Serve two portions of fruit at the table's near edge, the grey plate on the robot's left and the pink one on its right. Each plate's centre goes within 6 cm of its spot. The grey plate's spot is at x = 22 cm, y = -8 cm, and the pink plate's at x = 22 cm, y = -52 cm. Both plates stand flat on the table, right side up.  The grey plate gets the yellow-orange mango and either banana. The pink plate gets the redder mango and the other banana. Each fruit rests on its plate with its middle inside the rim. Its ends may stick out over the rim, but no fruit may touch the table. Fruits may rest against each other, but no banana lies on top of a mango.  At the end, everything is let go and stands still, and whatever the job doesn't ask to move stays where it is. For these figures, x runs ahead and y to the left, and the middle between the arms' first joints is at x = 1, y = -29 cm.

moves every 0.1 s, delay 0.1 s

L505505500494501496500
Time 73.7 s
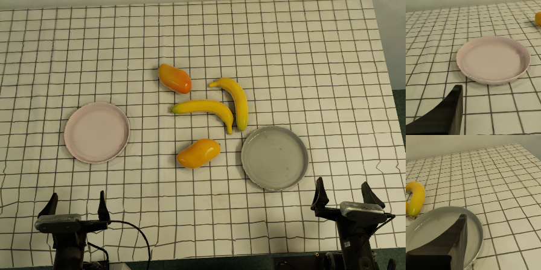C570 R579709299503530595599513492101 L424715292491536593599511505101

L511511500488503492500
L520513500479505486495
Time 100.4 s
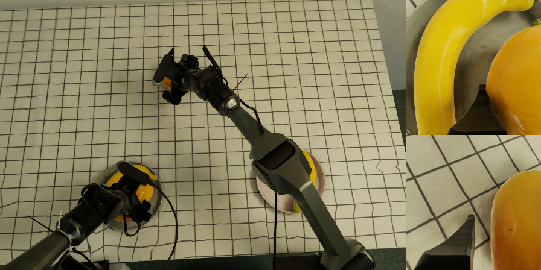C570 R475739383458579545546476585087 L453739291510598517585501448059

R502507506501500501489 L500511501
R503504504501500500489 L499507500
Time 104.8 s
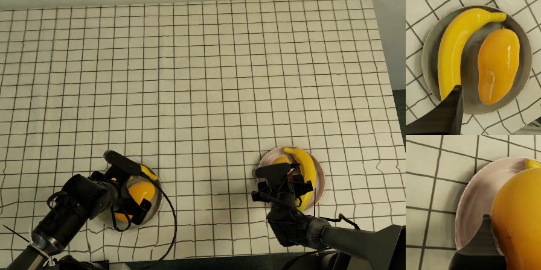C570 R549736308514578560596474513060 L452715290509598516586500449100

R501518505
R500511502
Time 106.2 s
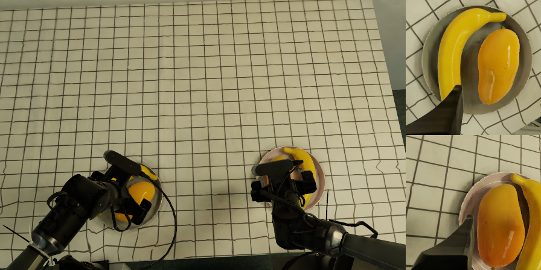C570 R546719306512579560596475513094 L452715290509598516586500449100

R498489497
R497495498
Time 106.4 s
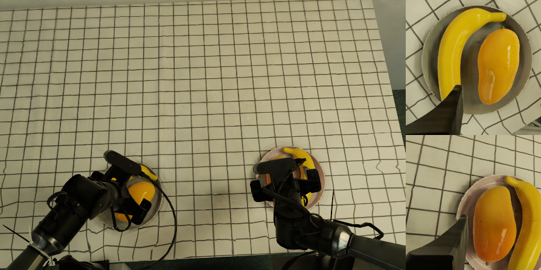C570 R547716306513579560596475512100 L452715290509598516586500449100

R497497498
R497497499
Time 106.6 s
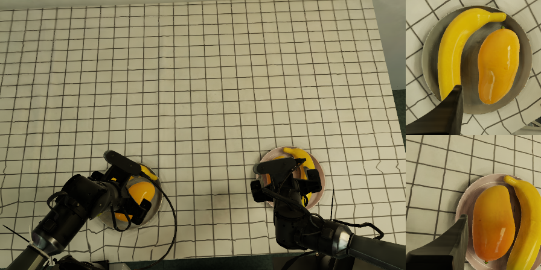C570 R547716305514579559596474513100 L452715290509598516586500449100

R496497499
R497497499
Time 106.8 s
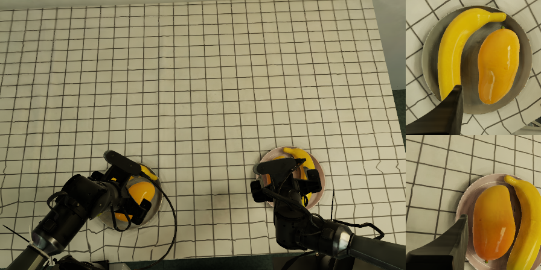C570 R547716305513579559596475513100 L452715290509598516586500449100

R498498500
hold
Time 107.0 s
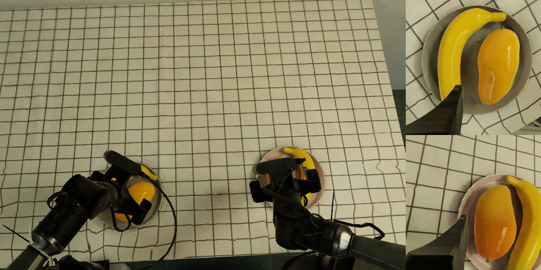C570 R546715305512580559596475513100 L452715290509598516586500449100

hold
hold
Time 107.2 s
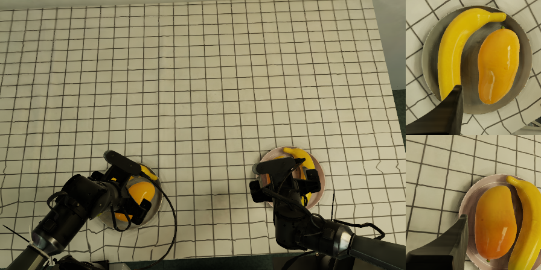C570 R546715305512580559596475513100 L452715290509598516586500449100

hold
hold
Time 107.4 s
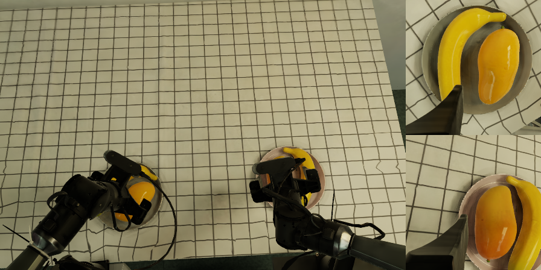C570 R546715305512580559596475513100 L452715290509598516586500449100

hold
hold
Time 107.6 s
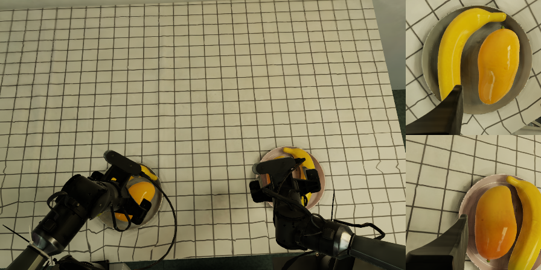C570 R546715305512580559596475513100 L452715290509598516586500449100

hold
hold
